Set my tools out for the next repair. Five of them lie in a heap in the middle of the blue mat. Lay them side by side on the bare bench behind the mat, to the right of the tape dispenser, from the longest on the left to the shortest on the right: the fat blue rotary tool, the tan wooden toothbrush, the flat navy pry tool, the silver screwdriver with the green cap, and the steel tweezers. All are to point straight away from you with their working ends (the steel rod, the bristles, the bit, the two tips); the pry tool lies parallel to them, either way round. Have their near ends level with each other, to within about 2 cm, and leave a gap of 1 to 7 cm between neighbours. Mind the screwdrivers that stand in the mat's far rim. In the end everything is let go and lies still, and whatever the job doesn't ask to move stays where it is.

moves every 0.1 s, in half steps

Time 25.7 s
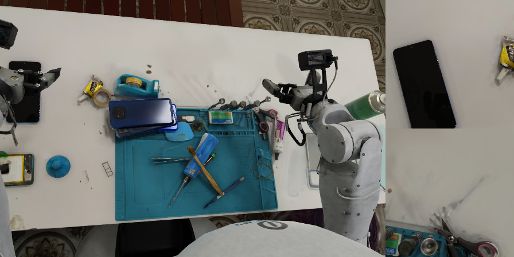C569 R606671334482559579597499523121e630664212 L459665323517557580598498481121e468658203

R487508479498498500500
R472516456
R454526429488490497500
R443530413480482497500
R438524402478476493478
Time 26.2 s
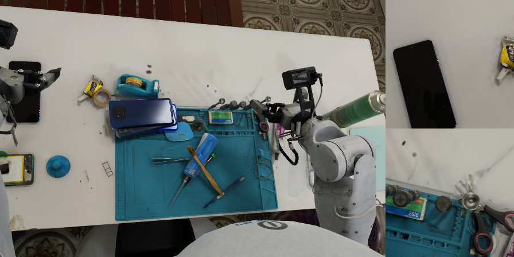C569 R597676319477566571595499531117e630663204 L459665323517557580598498481121e468658203

R432522394475474491478
R430518392475474491460
R430514394477474491471
R434532396477472489460e530490496
R436548400477472487470e534490502
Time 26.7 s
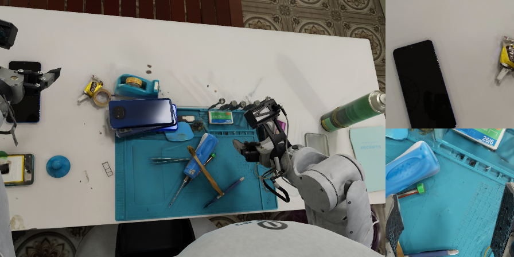C569 R580682293471582549586500552058e634661200 L459665323517557580598498481121e468658203

R445568411477474485460
R449574421477476487472
R462572436483480489482
R467564448488484491495e512496503
R474554458492492494500e514494499
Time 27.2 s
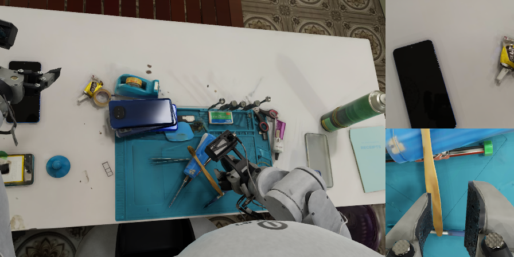C569 R570699277473591531576500565022e637660199 L459665323517557580598498481121e468658203

R482544467496496496500
R489522481
R497510488
hold
hold
R504524496500496500500
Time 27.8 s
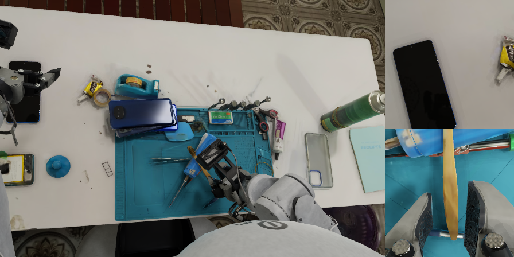C569 R568703274473591530575500566022e638660198 L459665323517557580598498481121e468658203

R506546494500492500500
R508548492
R506536496
R502520498
R502510496
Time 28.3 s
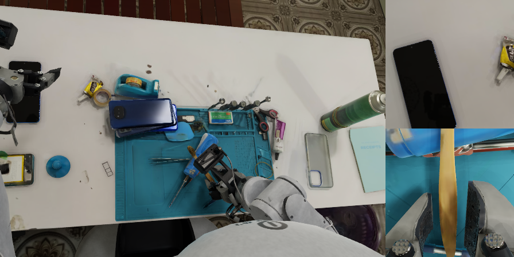C569 R569711273472592529573500569022e640659197 L459665323517557580598498481121e468658203

R500504498498500500477
R500502500500500500477
R500500500500500500489
R500500500500500500489
R500500500500500500489
hold
R500482500
R500466500
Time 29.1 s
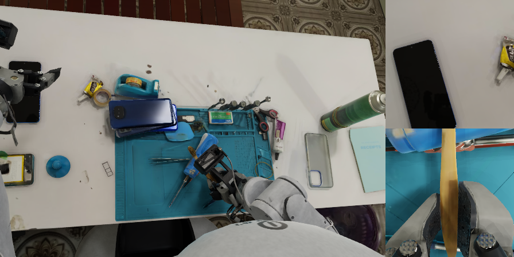C569 R569710272473592528573500569011e640659197 L459665323517557580598498481121e468658203

R498438504e507504522
R498422506e504506530
R498446508
R496480506
hold
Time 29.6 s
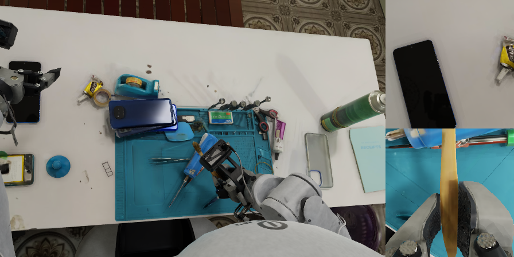C569 R569699273472592529573500569011e642658204 L459665323517557580598498481121e468658203

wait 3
R501476518500502500490
R502454534
R501424560500510498490
R511410579501510490490e617362797
R522398603499518486490e572322779
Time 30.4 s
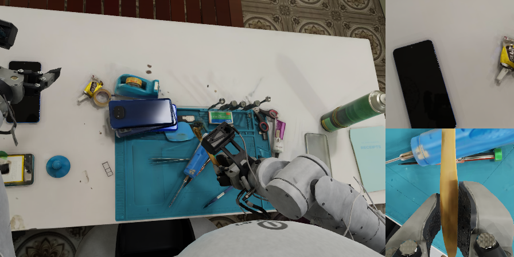C569 R566688279472592526575505565011e653649235 L459665323517557580598498481121e468658203

R531388626497528484490e538302743
R535390654495536484490e509310697
R536392676495540484490e487326658
R531412690497542486490e467366616
R517436683498536492490e453410581
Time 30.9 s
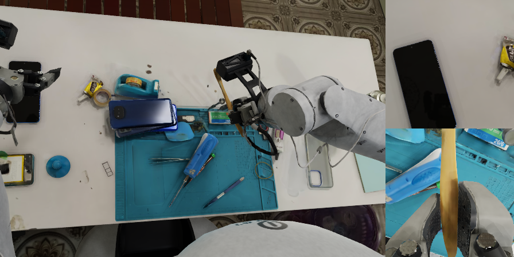C569 R571670311487596524589501545011e651620270 L459665323517557580598498481121e468658203

R509472655496530496490
R508494639492526496490
R507518629490526495490
R505532626490528497490
R502572596490528497490e422498530
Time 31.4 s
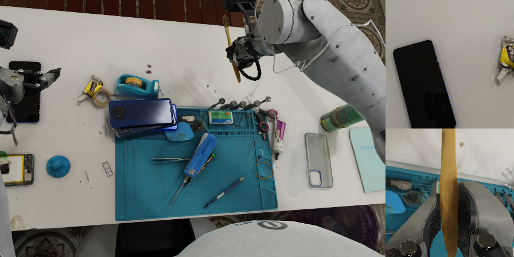C569 R572674344495598519597501523011e635616281 L459665323517557580598498481121e468658203

R502600572490526499490e423512520
R506622536490522497490
R503630512490520497490
R498622494492510500490
R498608492496504500490
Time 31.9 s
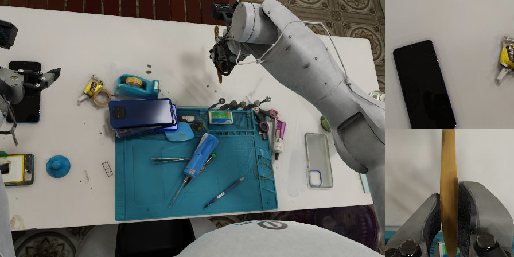C569 R573701352499599514600500508011e620623282 L459665323517557580598498481121e468658203

R500586494
R498574492
R498552496
R498538494
R498522498
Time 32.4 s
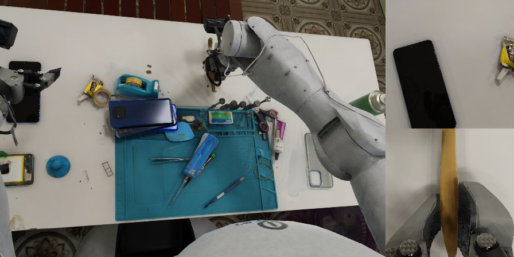C569 R573715351499599513600500507011e614628280 L459665323517557580598498481121e468658203

R498512498
R498506498500500502519
R498504498500500502519
R498502498498500500516
hold
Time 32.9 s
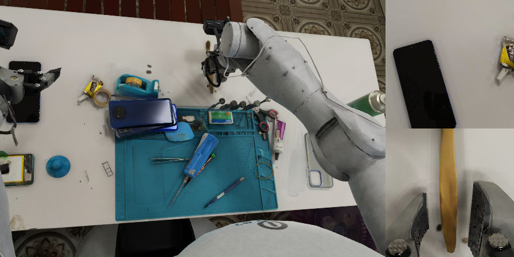C569 R573716351499599513600500507029e613629279 L459665323517557580598498481121e468658203

hold
hold
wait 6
R500472496
R500446494
R498416492504484500500
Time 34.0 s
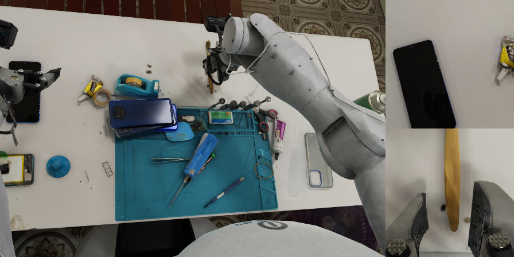C569 R573709349499599512600500509029e617626280 L459665323517557580598498481121e468658203

R497404486504468500500
R499412486504454502500
R501426490504448500500
R503436488504446500505
R499438486504446500505
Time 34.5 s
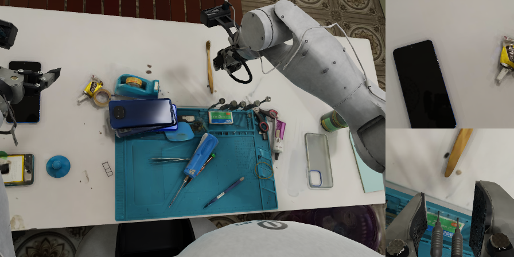C569 R571690345492599512587501550032e630618282 L459665323517557580598498481121e468658203

R499440478504446500506
R498442474504446502500e538456500
R496450466502446502505e538454500
R498454462504448500500
R495464452504448502505
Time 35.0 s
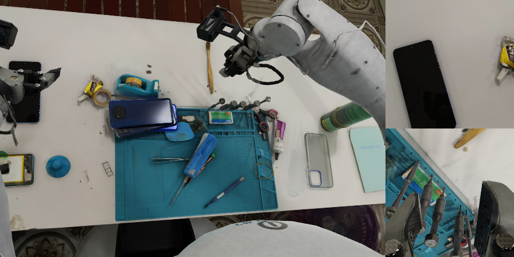C569 R569678337485599508552501585039e639610281 L459665323517557580598498481121e468658203

R493470446502446502500
R493482442500446502505e528468494
R491488441502446502500e524466495
R495496442502446500505
R492502439502446502500
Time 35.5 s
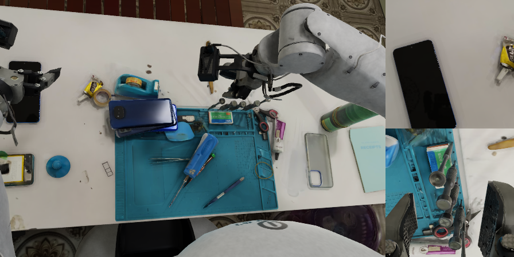C569 R567674322481598500505500600046e645605279 L459665323517557580598498481121e468658203

R492512439500446502505
R492516439500446502500
R491526441498448502506e506492498
R491530441498448502500e502494500
R495532448500446502505
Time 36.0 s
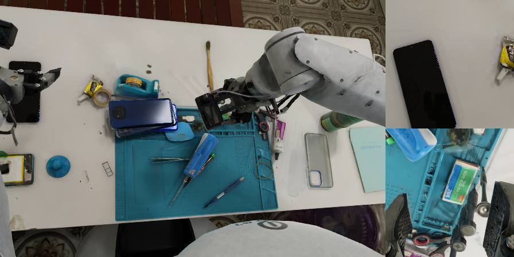C569 R564679307481598491457500590054e646603279 L459665323517557580598498481121e468658203

R491534447498446502500
R491544445496446502505
R491546447498446502500
R497552450498450500500
R503556454500454498500
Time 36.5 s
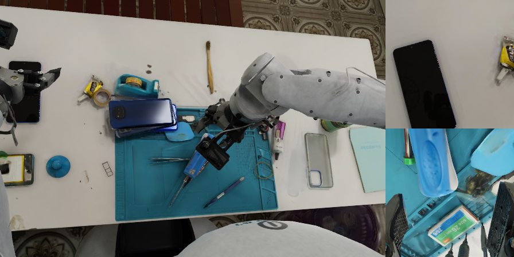C569 R561690294485597481421499561059e640598282 L459665323517557580598498481121e468658203

R504554460500472496500
R498546464500486498500e473492510
R497526476498494500500e482488507
R503508490
hold
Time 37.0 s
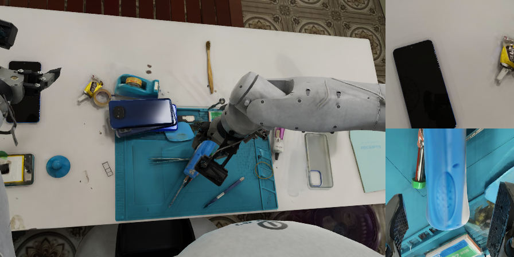C569 R561698289488597480415501553059e635596284 L459665323517557580598498481121e468658203

hold
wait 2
R502526494
R503552490500498500500
R505564486
R503560488e469510508
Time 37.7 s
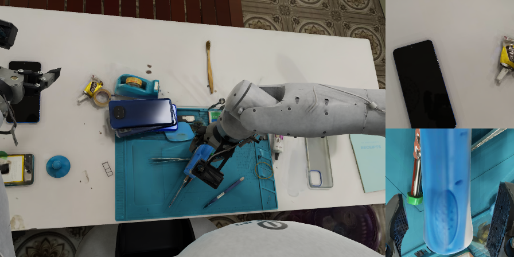C569 R561707288488597480415500552059e634601284 L459665323517557580598498481121e468658203

R500546494e465492510
R506532500
R504518504
R500510498
R498506496500500500460e484484505
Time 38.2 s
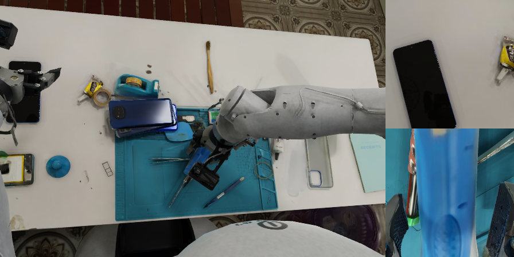C569 R561713287488597480415501552053e629600286 L459665323517557580598498481121e468658203

R500504496500500500460e484482505
R504500500500498500460
R502498500500500500460
R500498500500500500460
R498500498500500500460
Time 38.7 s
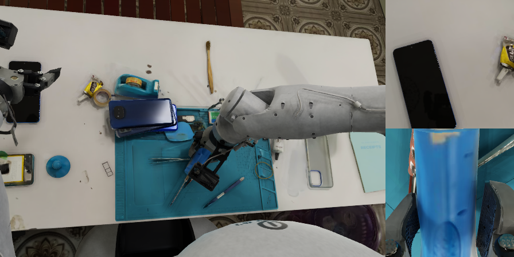C569 R562713287488597480415501552042e628598286 L459665323517557580598498481121e468658203

R498482500
R500464500
R500440502
R500424504e504428496
R498448506e496444498
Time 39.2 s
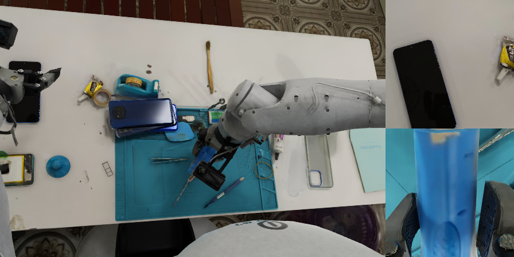C569 R561701287488597479415501552042e629590286 L459665323517557580598498481121e468658203

R502482508
hold
hold
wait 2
R500470506500504500490
R499442514500508500490
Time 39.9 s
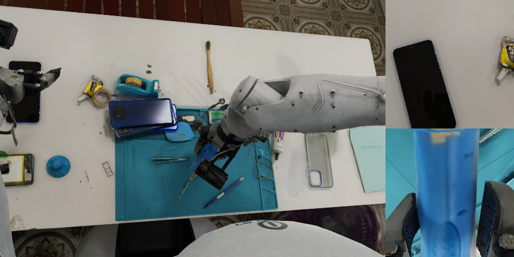C569 R562697287488597479415501553042e629585285 L459665323517557580598498481121e468658203

R496416526502528502490
R496404530502544500490e515416475
R496406534502552500490e512414473
R500416538504554498490
R500426542504556498490
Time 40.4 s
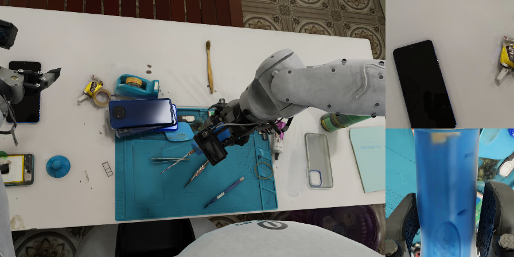C569 R560676294480597486445501584042e633568280 L459665323517557580598498481121e468658203

R499430548502556500490
R497440560502554500490
R496448570502556498490
R493460578502556498490e498496498
R493470582502556500490e498508506
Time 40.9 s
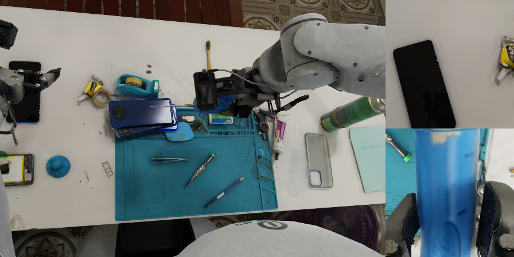C569 R559663310477597498493501600042e632561276 L459665323517557580598498481121e468658203

R489484582500556502490
R489494582500556500490
R489498582500556500490
R491500582500556500490
R491508582500556500490e475540525
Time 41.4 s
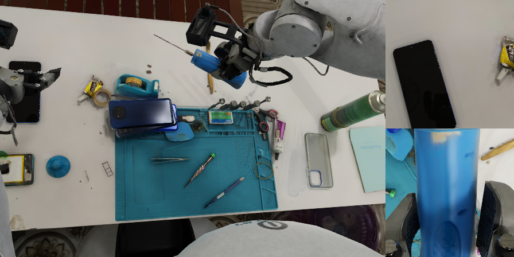C569 R557661331479597510543500590042e626565280 L459665323517557580598498481121e468658203

R489514580500556500490e472548526
R488528571498556502490
R488538567498556500490
R491556554498556500490
R491568544500556500490
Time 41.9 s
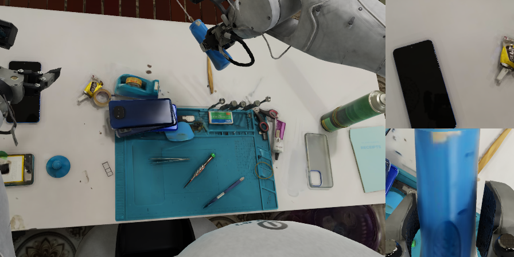C569 R556670348487597520583500556042e616578285 L459665323517557580598498481121e468658203

R494580526498556500490
R495584514498556502490e477580513
R498596504498554502490e481590509
R496608496498552502490
R496612492498532502490
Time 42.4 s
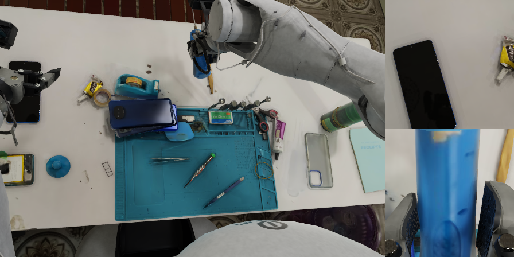C569 R556692352497597524599500513042e609596288 L459665323517557580598498481121e468658203

R494610492498514502490
R500594494498506500490
R500578494
R502554498
R502540500
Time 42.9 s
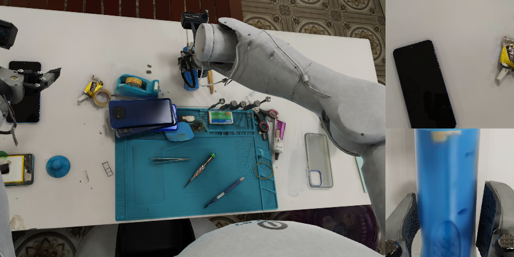C569 R555711351497597523600501509042e603610286 L459665323517557580598498481121e468658203

R502522500
R502514498
R500506500500500500519
R500502500500500500519
R500502500500500500517
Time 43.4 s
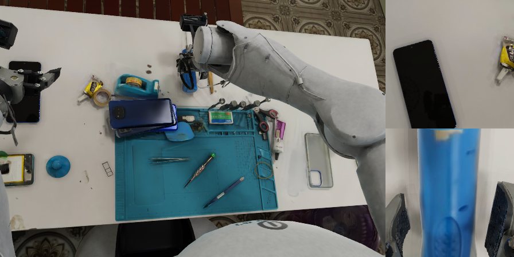C569 R555713351497597523600501509057e602612285 L459665323517557580598498481121e468658203

hold
hold
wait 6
R502472494
R503442490
R501410476500490502500
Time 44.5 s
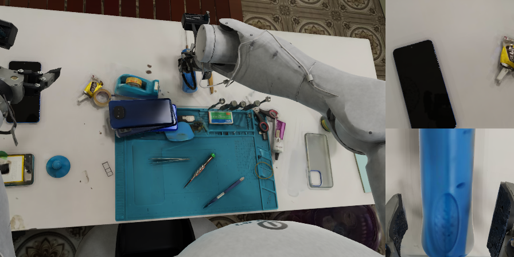C569 R556707348498597523600500510059e606606286 L459665323517557580598498481121e468658203

R502398460500480502500
R503410454500462500500
R505428456500448500500
R509444454500444500493e554444493
R511448455500446498493e553454491
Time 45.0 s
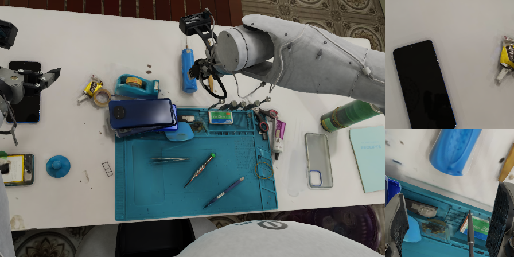C569 R556689337489597520588501548056e620589287 L459665323517557580598498481121e468658203

R507454450500446500491
R505458448500446500494
R511466445500446498492
R511470443500444498495
R512480439500446498493
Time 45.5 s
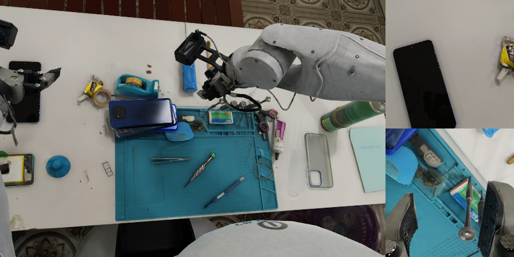C569 R557681323481598511553501584044e629580284 L459665323517557580598498481121e468658203

R512486439500446500495e535488488
R510494436500446500493e535498490
R508500436500446500495
R506508434498444498493
R508516438500446498495
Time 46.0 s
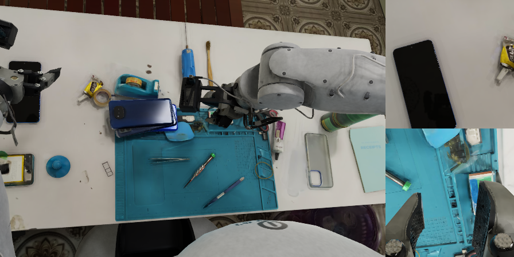C569 R558681307479598501505500600034e635578282 L459665323517557580598498481121e468658203

R509524442500446500492
R509530442500446500494e510520501
R509536446500446498493e506528504
R503540442498446500495
R503542446498446500493
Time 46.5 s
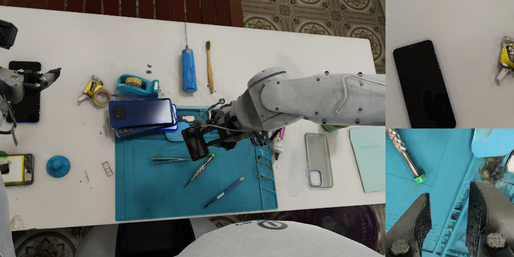C569 R560690294481598491456500590023e635582283 L459665323517557580598498481121e468658203

R505546446498446498495
R505554446498450498500
R505558444498454500500e489548509
R507554448498470500500e496548506
R503546454498486500500
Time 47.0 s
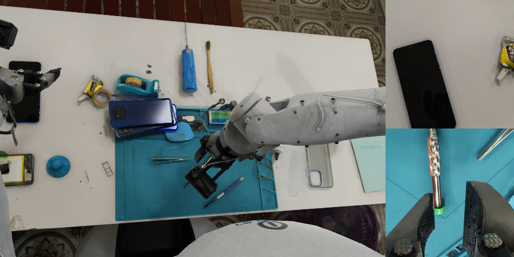C569 R561702282487598486427500568020e632591285 L459665323517557580598498481121e468658203

R502524474
R501508488
hold
hold
R502520496
R504540494
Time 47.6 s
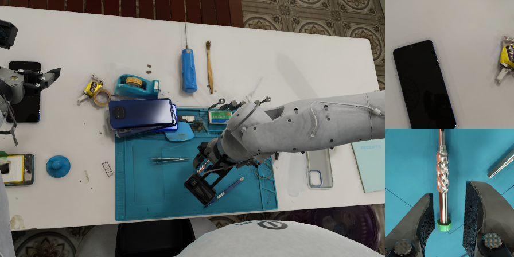C569 R561707279487598485425500567020e631594285 L459665323517557580598498481121e468658203

R507548490
R504544492498502500500
R502534496
R502526498
R500514498
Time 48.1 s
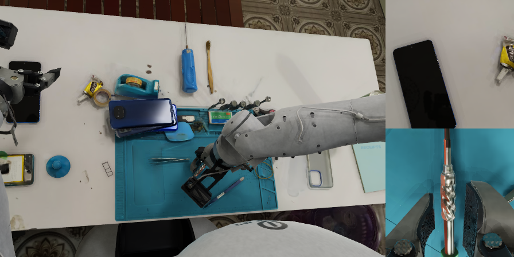C569 R562715278487598485426501567020e630600286 L459665323517557580598498481121e468658203

R500508498
R500504500500500500480
R500502500500500500480
R500500500500500500490
R500500500500500500494
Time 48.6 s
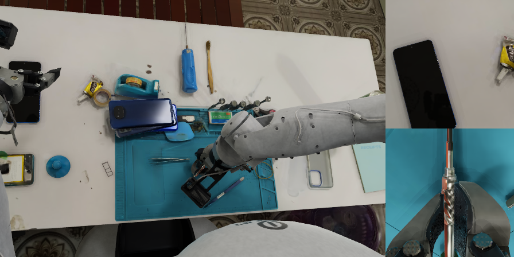C569 R562716278487598485426501567006e630600285 L459665323517557580598498481121e468658203

R500500500500500500494
R500500500500500500494
R500482500
R500464500
R500440504e526470494
R500424506e533464492
R496448506
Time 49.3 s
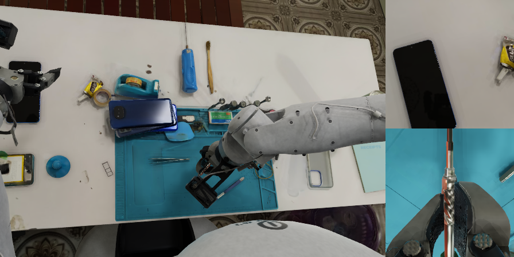C569 R562705278487598484426501567006e634595285 L459665323517557580598498481121e468658203

R496478506
R502496502
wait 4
R507476516500506500494
R514454533500510500494
R519430555502528500494
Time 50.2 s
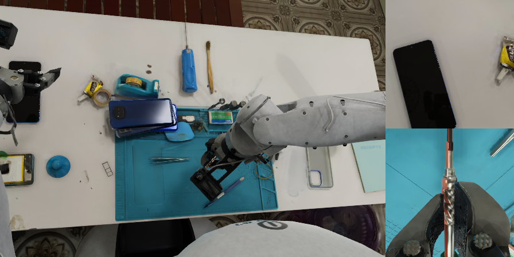C569 R564698282486598484431502572006e637590283 L459665323517557580598498481121e468658203

R522420561502542500494
R524422566504552500494
R524430562504556500494
R526440564502556500494e544480472
R528444568502556502494e542490474
